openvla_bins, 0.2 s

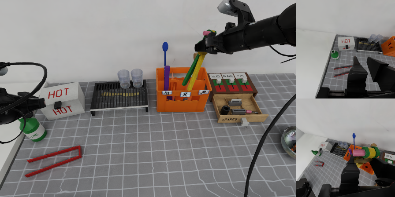R 167 -149 519, -56 -3 83, 83 -11 55, 48. L -287 10 422, -6 -11 99, 99 -11 5, 29. Camera 589, -3 -66 -75

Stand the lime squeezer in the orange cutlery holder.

132 127 131 142 129 106 6 128 128 128 128 128 128 76
